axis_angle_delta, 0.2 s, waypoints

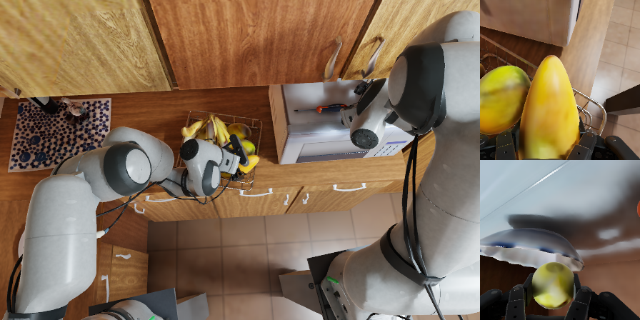R 559 -582 377, 66 -56 -50, 66 75 4, 52. L 469 -87 101, 5 -47 -88, -98 -17 3, 66. Camera 67 -4 1306, 34 -7 -94, -20 -98 0

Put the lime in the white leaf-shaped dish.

right position: 0.2 -0.1 -0.7; rotation: 0.86 -0.31 0.40 0.2; gripper: 1.1
left position: 0.0 -0.1 -0.7; rotation: 0.78 0.32 -0.53 0.2; gripper: 6.5
